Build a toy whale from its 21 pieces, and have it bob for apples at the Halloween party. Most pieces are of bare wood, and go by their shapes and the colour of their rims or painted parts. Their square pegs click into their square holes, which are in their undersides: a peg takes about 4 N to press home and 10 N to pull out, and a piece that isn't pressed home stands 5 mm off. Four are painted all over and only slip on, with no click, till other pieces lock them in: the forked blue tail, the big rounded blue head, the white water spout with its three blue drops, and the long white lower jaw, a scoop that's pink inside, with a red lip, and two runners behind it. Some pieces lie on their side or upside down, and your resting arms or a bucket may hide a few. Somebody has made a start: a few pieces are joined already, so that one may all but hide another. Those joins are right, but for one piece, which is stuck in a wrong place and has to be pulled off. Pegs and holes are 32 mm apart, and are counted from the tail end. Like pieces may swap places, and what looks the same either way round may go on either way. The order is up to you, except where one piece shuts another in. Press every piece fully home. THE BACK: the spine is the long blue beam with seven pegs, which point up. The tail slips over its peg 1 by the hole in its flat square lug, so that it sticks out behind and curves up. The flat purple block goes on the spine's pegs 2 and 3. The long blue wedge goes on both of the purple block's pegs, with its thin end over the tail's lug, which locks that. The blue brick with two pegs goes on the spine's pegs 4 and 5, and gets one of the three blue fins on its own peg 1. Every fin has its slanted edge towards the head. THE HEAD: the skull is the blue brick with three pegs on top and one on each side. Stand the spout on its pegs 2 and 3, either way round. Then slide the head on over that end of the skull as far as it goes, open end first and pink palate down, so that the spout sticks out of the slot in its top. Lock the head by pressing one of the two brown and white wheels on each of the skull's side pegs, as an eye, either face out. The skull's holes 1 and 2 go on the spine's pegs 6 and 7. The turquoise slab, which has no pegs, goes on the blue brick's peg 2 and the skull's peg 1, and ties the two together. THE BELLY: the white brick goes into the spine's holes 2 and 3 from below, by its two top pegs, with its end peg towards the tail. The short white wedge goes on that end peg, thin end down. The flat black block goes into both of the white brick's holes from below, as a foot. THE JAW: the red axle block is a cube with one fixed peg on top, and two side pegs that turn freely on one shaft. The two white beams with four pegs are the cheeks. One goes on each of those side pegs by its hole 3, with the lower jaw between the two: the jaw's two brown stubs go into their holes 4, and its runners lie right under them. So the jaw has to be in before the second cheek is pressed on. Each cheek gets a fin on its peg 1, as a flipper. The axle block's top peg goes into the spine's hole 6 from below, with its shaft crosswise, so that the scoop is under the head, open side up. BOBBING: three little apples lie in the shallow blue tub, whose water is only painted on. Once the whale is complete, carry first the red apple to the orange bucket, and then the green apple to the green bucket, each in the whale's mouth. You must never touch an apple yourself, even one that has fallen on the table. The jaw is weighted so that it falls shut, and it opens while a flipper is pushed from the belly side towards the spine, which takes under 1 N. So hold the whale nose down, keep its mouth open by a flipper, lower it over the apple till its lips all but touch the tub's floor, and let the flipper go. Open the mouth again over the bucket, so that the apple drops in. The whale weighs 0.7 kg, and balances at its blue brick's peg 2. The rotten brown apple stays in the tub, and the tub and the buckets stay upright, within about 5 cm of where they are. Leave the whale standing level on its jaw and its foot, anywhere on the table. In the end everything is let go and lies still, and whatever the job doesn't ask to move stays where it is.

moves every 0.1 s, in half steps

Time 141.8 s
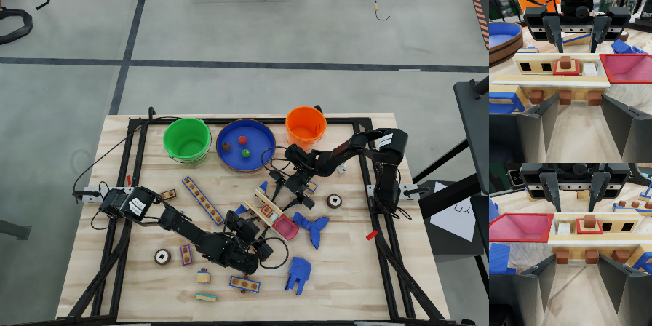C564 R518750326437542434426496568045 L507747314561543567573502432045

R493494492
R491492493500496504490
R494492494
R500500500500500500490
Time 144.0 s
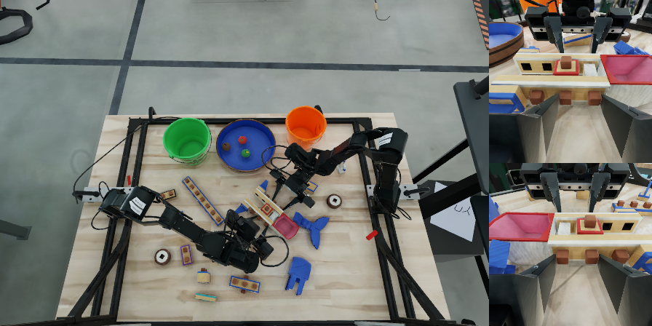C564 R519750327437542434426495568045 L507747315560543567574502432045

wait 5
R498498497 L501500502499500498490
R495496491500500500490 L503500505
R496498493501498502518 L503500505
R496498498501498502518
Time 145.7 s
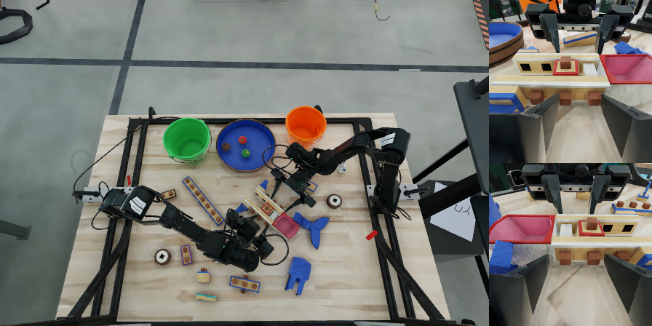C564 R520749328437542435427495568062 L507747315560543567574502432045

R516488519 L489500486
R515486517 L487500482
R515488517 L489500481
R511492510 L492500486
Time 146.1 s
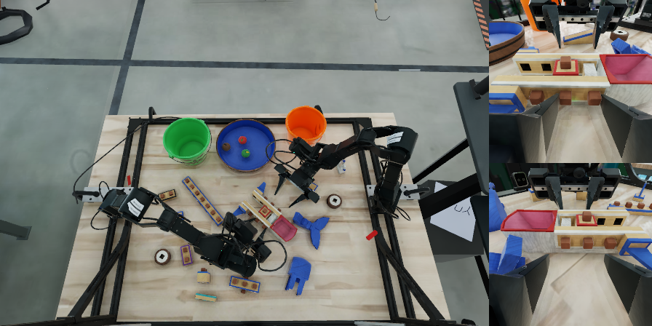C564 R523747331437542435427495568062 L505747312560543567574502432045

R503494505 L490500487
L489500486
L493500488
L497500495500502500514
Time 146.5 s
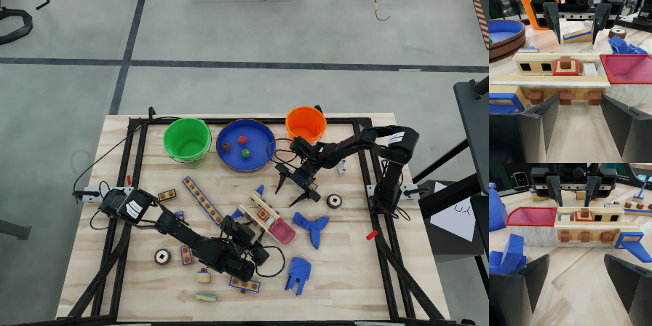C564 R523747331437542434426495568062 L503748310561543567574501432045

L499498498500502500508
L500500500500502500505
hold
hold
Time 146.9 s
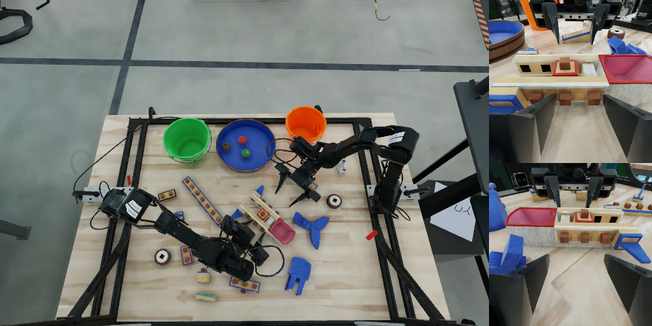C564 R523747331437542434426495568062 L503747310561543566573501432052

hold
hold
L494498494
L492494491
L492494491
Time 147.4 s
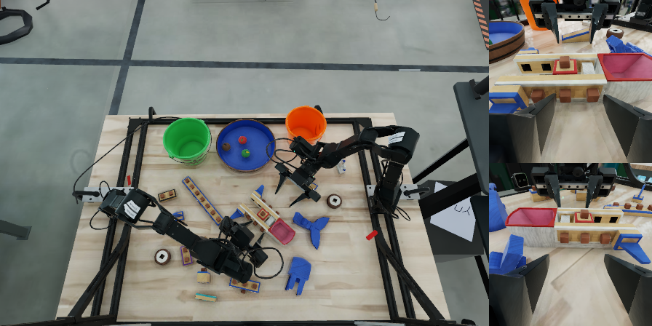C564 R523746331437542434426495568062 L502747309561543566573502431052

L494494494
L494494494
L493494492
L494494494
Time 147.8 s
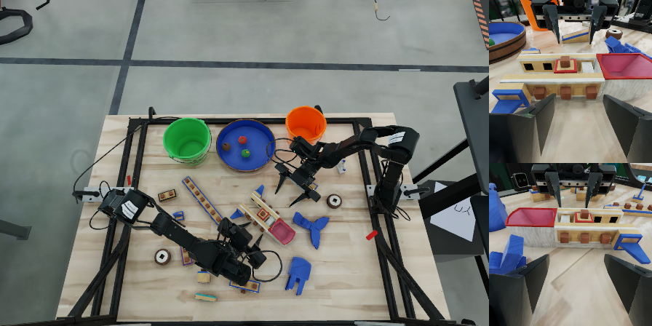C564 R523746331437542434426495568062 L501746308561543566573502431052

L494496494
L494494494
L496494493
L494496494
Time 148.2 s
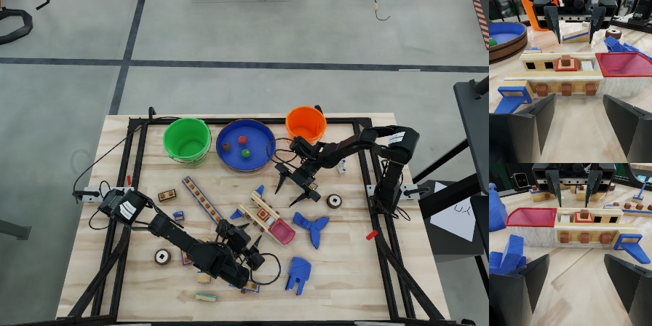C564 R523746331437542434426495568062 L500745307561543566573502431052

L495496496
L494494494
L494496494
L494496494
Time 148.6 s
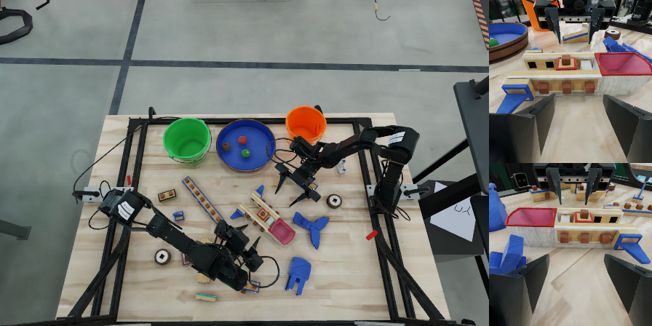C564 R523746331437542434426495568062 L499745306561543566573502431052

L494496494
L498496497
hold
hold
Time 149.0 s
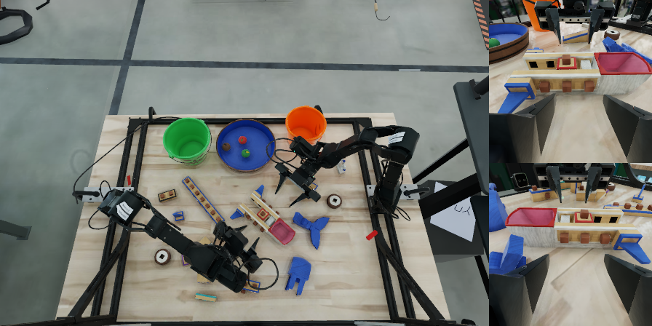C564 R523746331437542434426495568062 L498744305561543566573502431052

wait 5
L499500498499500503500
L498500497502506511500
L496496498503512521500
L492492495505518532500
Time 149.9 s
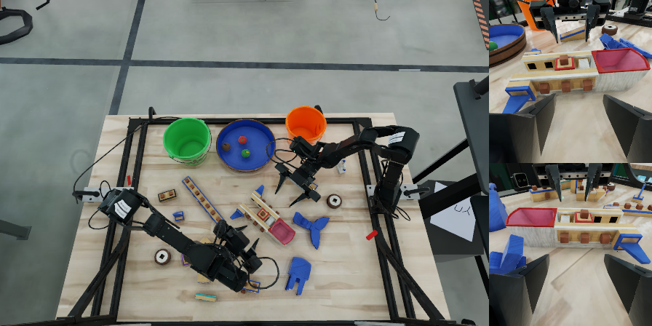C564 R523746331437542434426495568062 L498743304560548564569509428052

L486488492506524541500
L478486490506532548500
L470482490506538552500
L461480489506542557500
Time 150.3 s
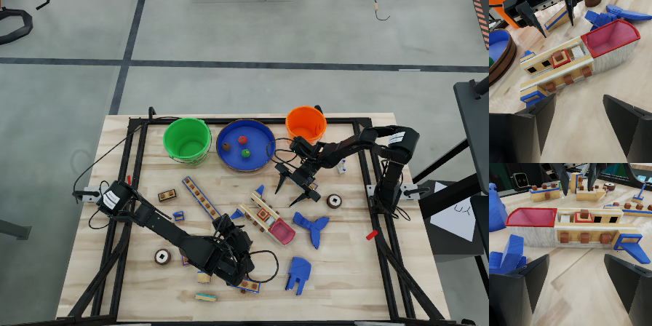C564 R523746331437542434426495568062 L493740303554566553544532416052

L450474490505546558500
L440472489501550560500
L430468488498552559500
L421464489496554556500
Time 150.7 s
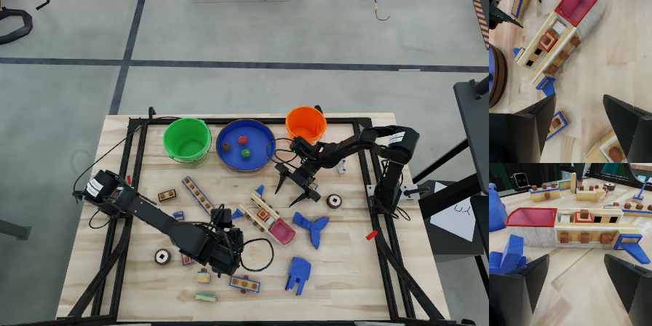C564 R523746331437542434426495568062 L482733301538585536498540408052

L415458491493554554500
L411456488489554548500
L409454489486552543500
L410456491483548538500
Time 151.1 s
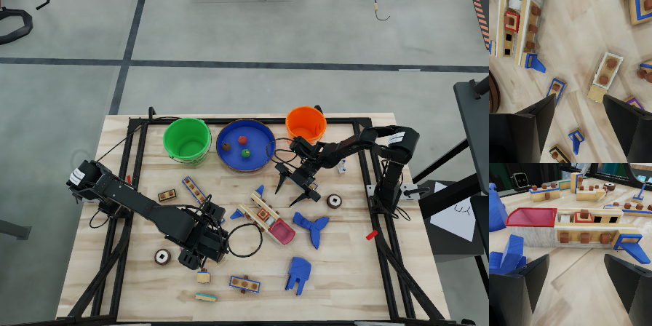C564 R523746331437542434426495568062 L465724298518597517454524414052

L418458491483542534500
L426462493486536527500
L440468494486528520500
L455474495488520514500
